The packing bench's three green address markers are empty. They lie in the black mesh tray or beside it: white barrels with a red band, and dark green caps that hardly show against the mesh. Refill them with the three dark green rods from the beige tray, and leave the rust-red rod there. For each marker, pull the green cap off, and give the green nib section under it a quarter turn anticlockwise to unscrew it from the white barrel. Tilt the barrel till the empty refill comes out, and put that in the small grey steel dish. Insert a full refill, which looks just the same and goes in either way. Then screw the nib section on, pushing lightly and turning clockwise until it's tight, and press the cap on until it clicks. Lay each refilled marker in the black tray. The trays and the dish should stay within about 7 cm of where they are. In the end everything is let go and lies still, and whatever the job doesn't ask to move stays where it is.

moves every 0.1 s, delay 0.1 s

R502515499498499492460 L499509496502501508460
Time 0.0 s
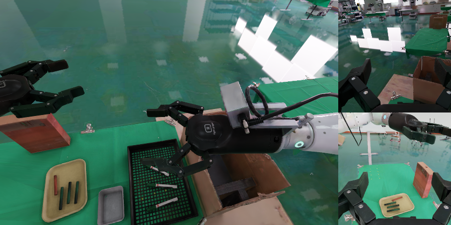C549 R491563288400509502501494600096e604564239 L458556323579505561561510421096e384561211

R504531498497498484460 L498517493505502515460
R504522499499499489460 L498512494503502511460
R504521499499499489464 L499513494503502511466
R505532498497498484475e502477513 L498517492505503515478
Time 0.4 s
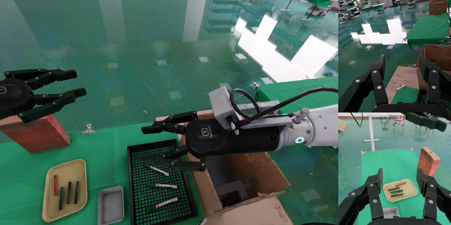C549 R492572288403525500499498600048e605559242 L457561321579514560557523421049e382558210

R504522499499498489488e503480510 L498513494503502511490
R505522501499499489500 L498513494503502511500
R506531499497498484500 L498517493504504515500
R503523498499498488500 L498513495503503511500
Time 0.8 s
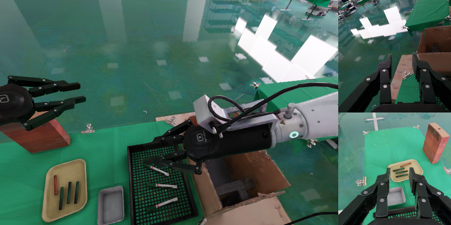C549 R494584287410543496497503600030e605553246 L456567319577525558548538421033e381555210

R502522498500497489500 L498512494503503511500
R505532498498497485500e490482517 L498518492504505514500
R502524498499497489500e493482514 L498513494503504511500
R503523500499498489500 L499513494503504511500
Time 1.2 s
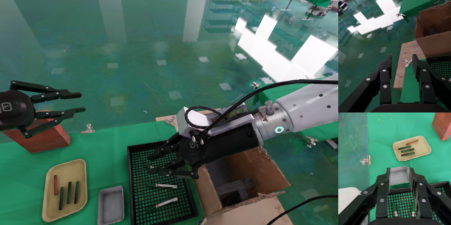C549 R496595286420559491494506600030e601548253 L455573316575535556536549421033e380552211

R505531500499498485500 L498516492504506514500
R503525498500497488500 L498513494503504511500
R502525497500496489500 L498513494503505510500
R504533497499496486500e483484517 L498516493503507512500
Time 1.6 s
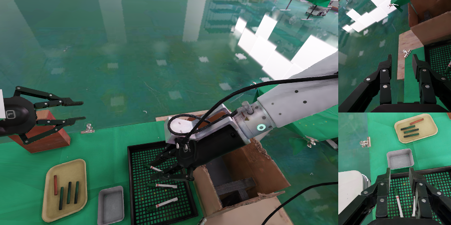C549 R498606285431572488492509599030e596543259 L454579314572544553521559422033e379550212

R503528498500497488500e486482514 L499513494502505510500
R503525499501497489500 L499512494502506510500
R504531499501496487500 L498515493503507512500
R503530497501496488500 L499514494503506511500
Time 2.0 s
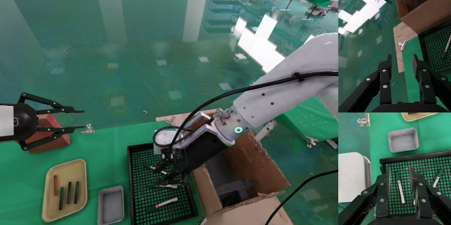C549 R500619285446583485490511599030e590539264 L453584311569553549505564423033e380547214

R503529497502496488500e479490513 L499514493503507510500e499489504
R505533498502495487500e476489513 L498514494502508511500e499487505
R504531499503495488500 L497512495502506510500
R503531499503495489500 L499512495502507510500
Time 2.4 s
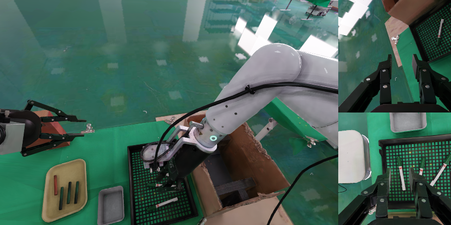C549 R503632284463592484487512598030e580537270 L452590309565562545487567427033e380543217

R503534498504494488500 L499515493502509510500
R504535497504495488500 L499514494502509510500
R503534496504494490500 L498515493502508510500e500489505
R504535496504493490500e472504506 L499513494502508509500e500488504
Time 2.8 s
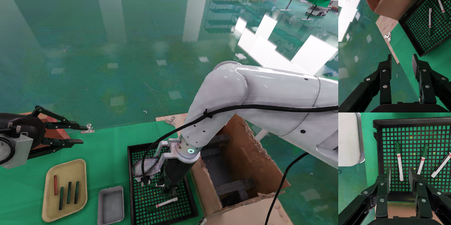C549 R505645283480597487482509598030e569538274 L451596306560570539468566432033e381541220

R504537496504493489500e469505505 L498512494502508509500
R502522498503496494500 L499507497501505505500
R501522498503496496500 L499508496501506505500
R504530499505495494500 L499511495501508507500
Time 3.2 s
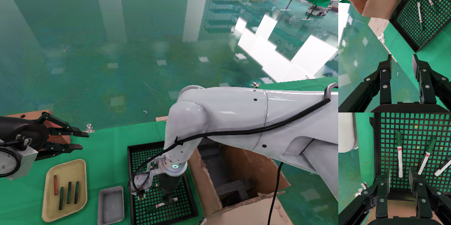C549 R507657282492599491476507597030e559541276 L450600304556575536455564438033e381538222

R503537496505494493500 L499513494501508509500e502488507
R500525497503495496500 L499509496501506506500e500487503
R500525498503497499500 L499507496501506505500
R500532500504499500500 L498510496501507507500
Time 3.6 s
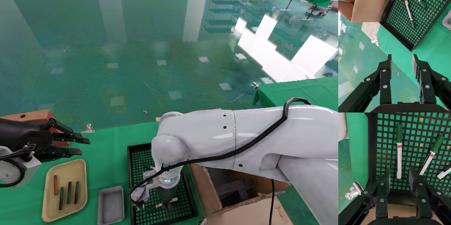C549 R508669282500600497470503595030e553548275 L450605302552579531442560444033e382535224

R502537496503499499500 L499513494501509508500
R500525498 L500509495500507505500
R499510499e500512496 L498512494500509507500e504489508
R498502500e502507497 L497517493501513511500e506487510
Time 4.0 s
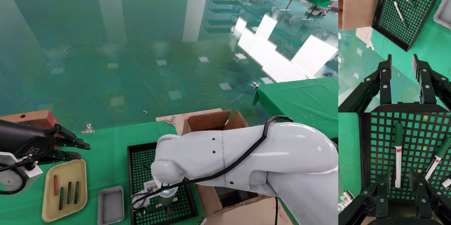C549 R508680282501600500469500595030e552554273 L449609300548584526431554452033e384533227

L498519492501515511500
L498519492501517511500
L497520490500516511500
L498519491500516511500
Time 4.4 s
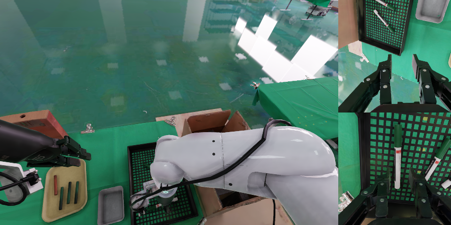C549 R508680282501600500469500595030e552556272 L447617296539590518414543471033e388530232

L497520490500517510500e511490513
L497520491500517509500e512488512
L497519492499516509500
L499518492499517509500
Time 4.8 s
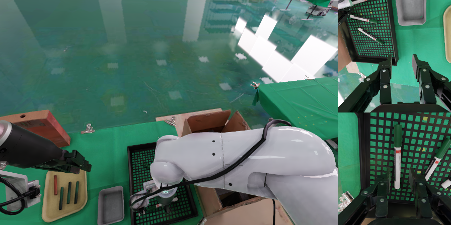C549 R508680282501600500469500595030e552556272 L446626292529595510405529495033e393527238

L497519491499518509500
L496520491498517508500
Re503505498 L498512494498509505500e510493508
Re503505498 L499510494499508504500e509491507
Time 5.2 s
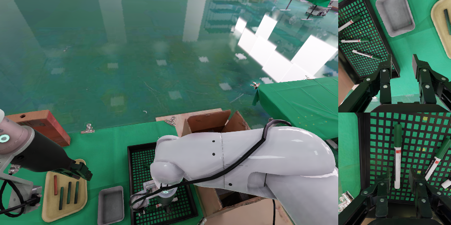C549 R508680282501600500469500595030e552556272 L444633289519598503403518517033e400527243

L499510496499511504500
L500512494498511504500
L500507496499506502500
L499506496499505502500
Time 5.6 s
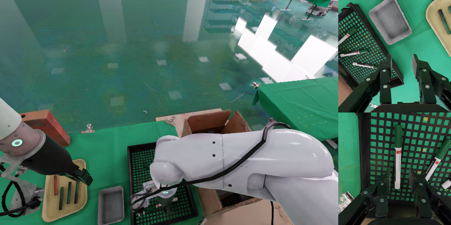C549 R508681281501600500469500595030e553557272 L444637287514599500406514530033e404526246

L498507496499506503500e507494505
L499508496499507503500e509494505
L500506498499506502500
L500506498499506502500
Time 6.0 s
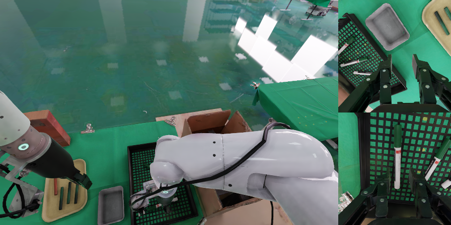C549 R508680282501600500469500595030e553557272 L443640286510599497408510538033e406525248

L499506496499505502500
L499504497499503502500
L499502499
hold
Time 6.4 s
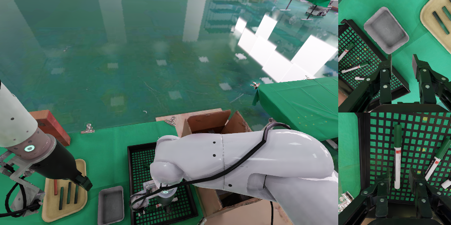C549 R508680282501600500469500595030e553557272 L443641285508600496410509543033e409525249

hold
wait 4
R507512501500499500500
R514524502
R513528501
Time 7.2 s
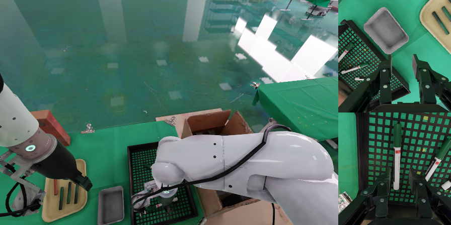C549 R509683282500600501468500595030e553559271 L443641285507600496410509544033e409526249

R507525500
R501520499
R498516498
R497510499
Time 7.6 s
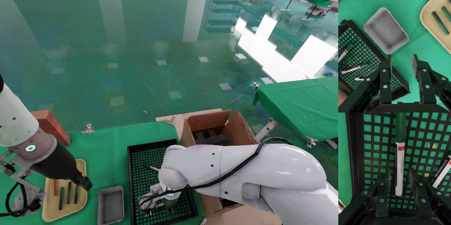C549 R513693283501600500469500595030e554564269 L443641285507600496410509544033e409526249

R498506499
R498502499500499501469e502505497
R498501499500499501469e502504498
R500500499500500500482
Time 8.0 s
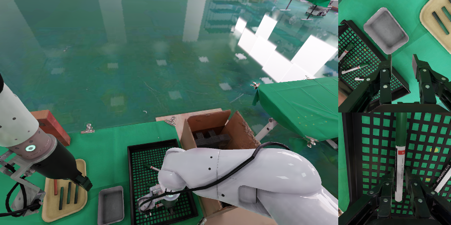C549 R512695282500600501468500595015e554566268 L443641285507600496410509544033e409526249

R500500499500500500488
R500500499500500500488
R500500500500500500488
R500476500499500499490
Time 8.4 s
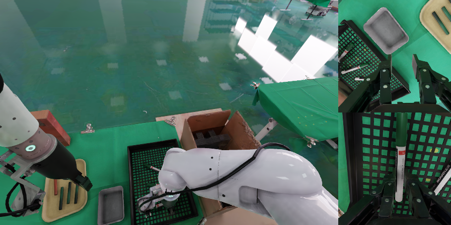C549 R512695282500600500468500595013e554565268 L443641285507600496410509544033e409526249

R500452500498500499490
R492445503496504503490
R488449501493508505490
R483464498491512507490
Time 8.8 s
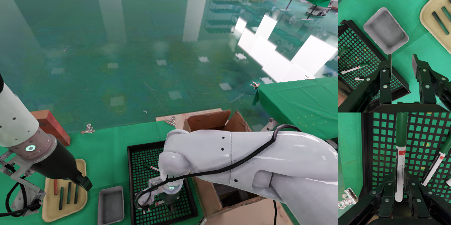C549 R511678281498600495471504596013e557557271 L443641285507600496410509544033e409526249

R480477498491514509490
R481486496491514510490
R479489497491515510490
R478492496491515510490
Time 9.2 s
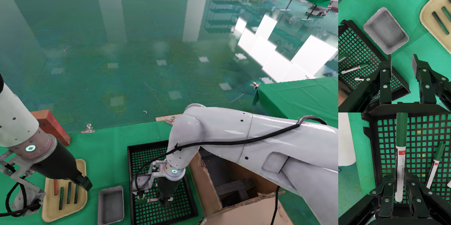C549 R503669280484597484489514598013e561554272 L443641285507600496410509544033e409526249

R478492495491514511490
R478493495490514511490
R479493496490515510490
R478493496491515510490
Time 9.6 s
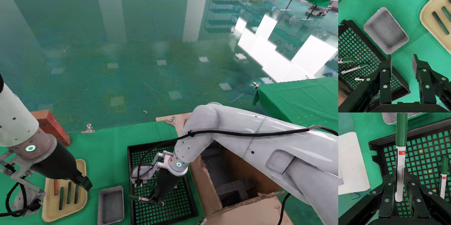C549 R494666278465591477506527596013e566557270 L443641285507600496410509544033e409526249

R478493497491515511490
R479493497491515511490
R479493496491514510490
R479493496490514510490
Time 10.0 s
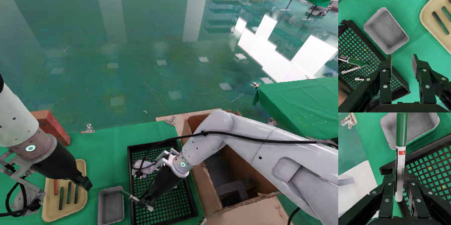C549 R485663277447581475520541589013e571563266 L443641285507600496410509544033e409526249

R478493497490515510490
R479493497491515510490
R479492497491514510490
R479492497491514510490
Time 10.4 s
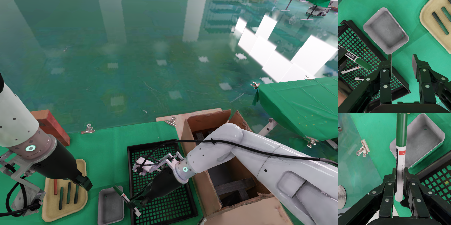C549 R476661275431569477530556577013e575570260 L443641285507600496410509544033e409526249

R479493498491515511490
R480493497490515511490
R480493496490515510490
R479492497491514510490
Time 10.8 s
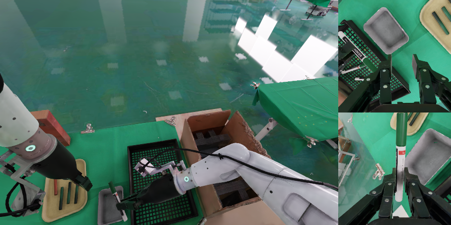C549 R467658274418555485535570562013e578578251 L443641285507600496410509544033e409526249

R480493497491514510490
R479493498491515510490
R478492496490515511490
R478492496490514511490
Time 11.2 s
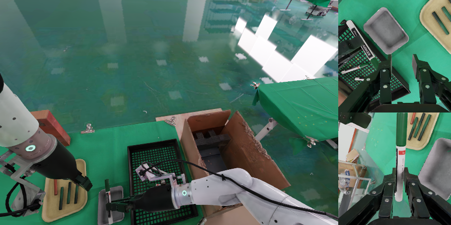C549 R459655273409541498536582544013e580586240 L443641285507600496410509544033e409526249

R478492496490514510490
R477491496491514511490
R478491496491514511490
R478492496490515511490
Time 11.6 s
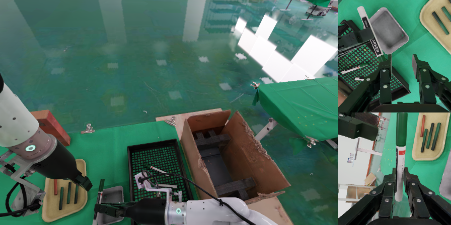C549 R451652272405527512530592527013e577594226 L443641285507600496410509544033e409526249

R477491496490515511490
R479492496490513510490
R482492498492511508490
R486494500494510507490
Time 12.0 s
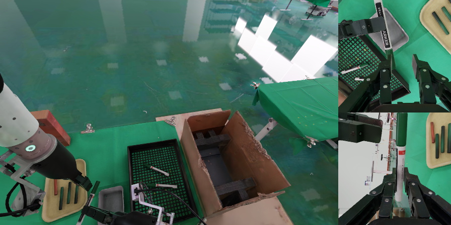C549 R443650270405517528520597510013e570601211 L443641285507600496410509544033e409526249

R491495499496505504490
R492496499496504504490
R493496502498505504490
R492496499497505504490
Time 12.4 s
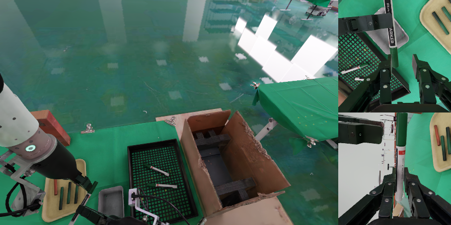C549 R439649270407513535515599503013e565603204 L443641285507600496410509544033e409526249

R492494500496505504490e493501491
R492496500496506504490e492501492
R492497499497505504490
R495499499497502502490
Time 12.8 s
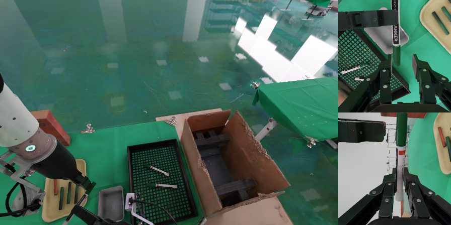C549 R436648270409510541510600498013e561603200 L443641285507600496410509544033e409526249

R498497501
R500498502
hold
hold
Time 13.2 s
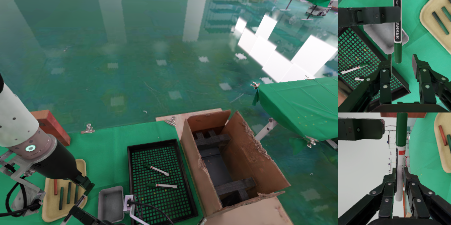C549 R436647269410509542509600496013e560604199 L443641285507600496410509544033e409526249

hold
L504507497
L507515495
L506517496
L502514499
L501509500
